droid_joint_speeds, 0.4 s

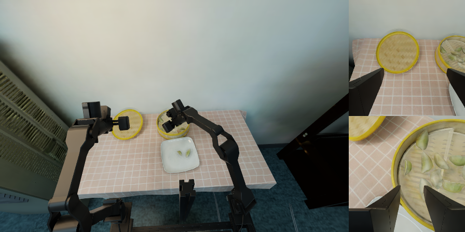R joints 31 129 113 -39 -12 -4, 472 23 140, 36 47 -81, 65 -75 -14, 30. L joints 0 73 85 -53 1 0, 349 300 345, 75 -1 -66, 0 -100 2, 85. Camera -94 16 855, 67 -2 -74, -6 -100 -3

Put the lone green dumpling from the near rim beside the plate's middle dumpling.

[0.03, 0.16, 0.11, 0.05, 0.02, 0.02, 0.70, 0.00, 0.00, 0.00, 0.00, 0.00, 0.00, 0.01]
